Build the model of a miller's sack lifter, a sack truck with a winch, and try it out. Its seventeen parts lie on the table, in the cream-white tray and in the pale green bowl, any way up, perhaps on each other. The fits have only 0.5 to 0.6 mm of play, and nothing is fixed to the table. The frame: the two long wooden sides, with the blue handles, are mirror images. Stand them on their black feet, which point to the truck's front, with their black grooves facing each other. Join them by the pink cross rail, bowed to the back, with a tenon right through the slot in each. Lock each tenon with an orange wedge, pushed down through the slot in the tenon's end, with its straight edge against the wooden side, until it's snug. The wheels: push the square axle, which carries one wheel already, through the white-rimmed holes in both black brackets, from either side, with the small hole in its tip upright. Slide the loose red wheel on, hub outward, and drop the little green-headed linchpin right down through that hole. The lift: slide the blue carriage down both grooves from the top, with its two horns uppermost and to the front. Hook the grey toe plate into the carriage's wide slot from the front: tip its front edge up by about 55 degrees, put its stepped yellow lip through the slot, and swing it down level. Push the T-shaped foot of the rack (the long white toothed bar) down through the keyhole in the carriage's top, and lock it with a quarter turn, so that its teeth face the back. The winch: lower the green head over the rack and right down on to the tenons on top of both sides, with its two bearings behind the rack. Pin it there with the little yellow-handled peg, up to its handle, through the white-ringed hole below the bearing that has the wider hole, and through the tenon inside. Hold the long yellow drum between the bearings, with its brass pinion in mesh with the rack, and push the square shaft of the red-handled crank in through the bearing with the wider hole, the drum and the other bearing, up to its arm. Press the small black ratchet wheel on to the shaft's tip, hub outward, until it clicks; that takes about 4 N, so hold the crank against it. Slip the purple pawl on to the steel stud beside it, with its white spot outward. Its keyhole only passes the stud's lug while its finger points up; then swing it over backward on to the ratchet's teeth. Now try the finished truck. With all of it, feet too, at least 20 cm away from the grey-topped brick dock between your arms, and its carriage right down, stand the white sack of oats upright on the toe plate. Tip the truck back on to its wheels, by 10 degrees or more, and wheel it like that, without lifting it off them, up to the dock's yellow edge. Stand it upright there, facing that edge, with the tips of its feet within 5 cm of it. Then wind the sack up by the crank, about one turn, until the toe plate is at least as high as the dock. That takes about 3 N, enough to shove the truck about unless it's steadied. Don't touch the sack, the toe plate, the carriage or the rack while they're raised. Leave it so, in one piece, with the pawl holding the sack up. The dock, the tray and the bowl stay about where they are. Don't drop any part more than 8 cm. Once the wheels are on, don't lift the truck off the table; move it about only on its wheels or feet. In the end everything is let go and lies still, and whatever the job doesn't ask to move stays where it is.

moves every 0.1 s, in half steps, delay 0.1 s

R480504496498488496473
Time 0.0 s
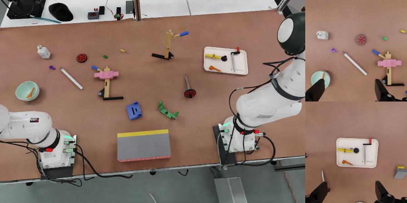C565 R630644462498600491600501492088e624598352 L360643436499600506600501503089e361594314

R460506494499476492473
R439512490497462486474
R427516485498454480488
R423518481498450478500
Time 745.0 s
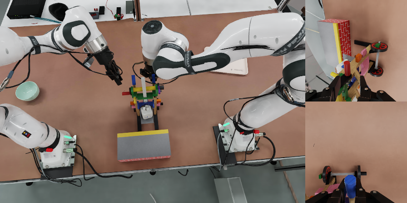C565 R500701375501600503600498509019e606596330 L459690364539581455493551586038e364593304

R505506507
R505506507
R505506507
R505506507
R505506507
R505506507
R505506507
R505506507
R505506507
R505506507
R506506505
R505506507
R502502504 L478492498
R500500500 L460486496
R500500500500500500519 L434478494
R500500500500500500519 L414472492
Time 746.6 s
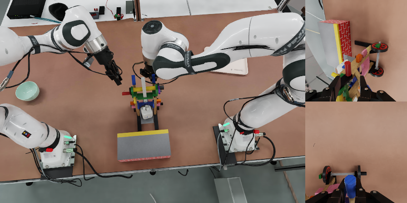C565 R500701375501600503600498509019e606596330 L458689363538581455493551586038e363593303

R500500502500500500519 L401470489
R500498504500500500514 L397470487
R497492510 L407476486
R495490512 L421480487
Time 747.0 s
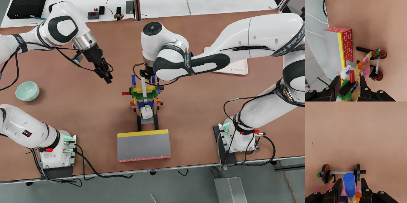C565 R501702374502600502600498509038e606596330 L446685363538581455493551586038e358594297

R495490512 L443488489
R495490512 L461496490
R497490510 L474500494
R499492508 L482504494
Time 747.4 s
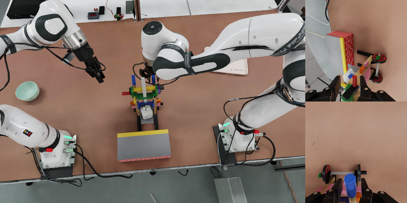C565 R500702375501600502600499509038e606596330 L439682362538581455492551586038e355594292

R500486504 L484504497
R502480500 L484504497
R504472498 L484504499
R506466497 L486502499
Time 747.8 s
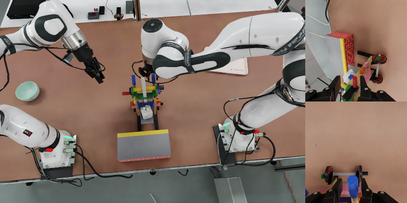C565 R499700376500600503600500508038e606596330 L438682361538581455493551586038e355595291

R512456495 L490500499
R515448493 L496498498
R533446493
R551446495
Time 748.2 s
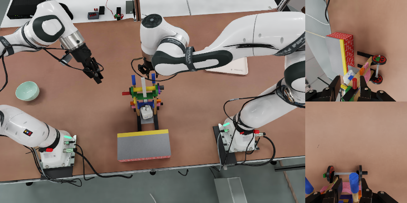C565 R499694376500600504600499509038e608595329 L436682361539581456493551586038e354595290

R573452496
R589458498
R602468499
R611474498
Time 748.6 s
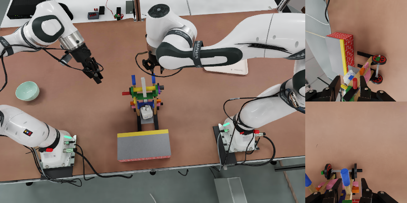C565 R506686377500600503600499509038e613595323 L436682361539581456493551586038e354595290

R603480497
R591484494
R565492492
R543500490
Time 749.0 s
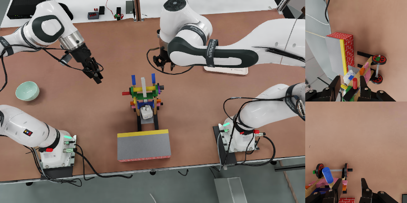C565 R518682378500600503600499509038e620595314 L436682361539581456493551586038e354595290

R527506490
R519510492
R515510491
R515508493
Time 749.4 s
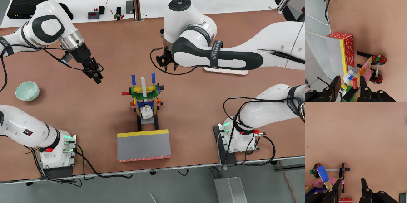C565 R521682377501600503600499509038e622595312 L436682361539581456493551586038e354595290

R510502497
R508498499
R504496500
hold
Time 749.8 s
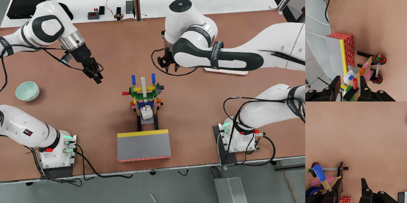C565 R522682377501600503600498509038e622595311 L436682361539581456493550586038e354595290

hold
hold
hold
hold
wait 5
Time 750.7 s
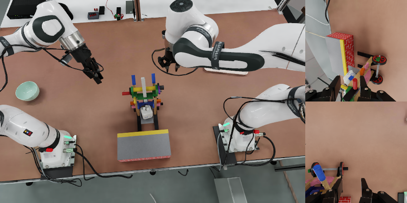C565 R523682377501600503600498509038e623595310 L436683361539581456493551586038e354595290

hold
hold
hold
hold
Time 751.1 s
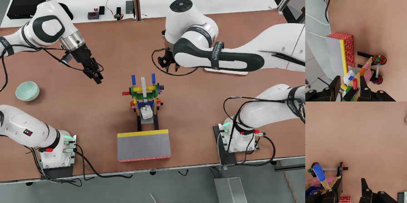C565 R523682377501600503600498509038e623595310 L436683361539581456493551586038e354595290

hold
hold
hold
hold
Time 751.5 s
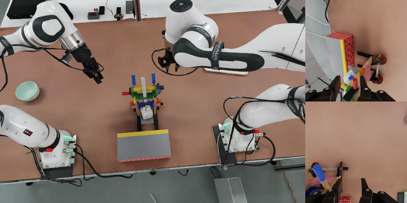C565 R523682377501600503600498509038e623595310 L437682361539581456493551586038e354595290

hold
hold
hold
hold
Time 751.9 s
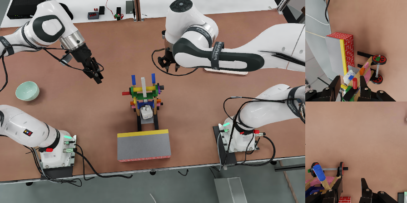C565 R523682377501600503600498509038e623595310 L437682361539581456493551586038e354595290

done
